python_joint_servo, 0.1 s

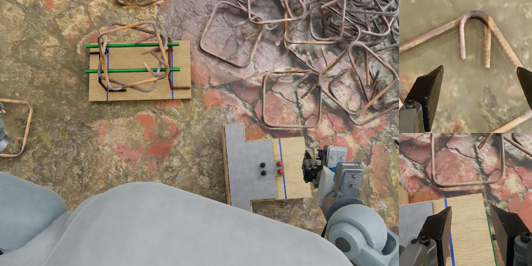R joints -67 14 -20 136 77 -16 45, 309 -209 266, 55 15 -82, 26 -96 0, 34. L joints 41 -3 65 -91 -151 -32 -18, 158 689 115, 19 54 -82, 94 -33 0, 63. Camera 108 20 1174, 18 6 -98, 31 -95 0
right.servo_j([-1.163, 0.238, -0.341, 2.370, 1.337, -0.281, 0.781])
right.gripper.move(0.034)
left.servo_j([0.715, -0.049, 1.143, -1.584, -2.635, -0.559, -0.316])
left.gripper.move(0.063)

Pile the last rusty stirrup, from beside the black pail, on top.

right.gripper.move(0.035)
left.servo_j([0.725, -0.137, 1.146, -1.442, -2.665, -0.518, -0.271])
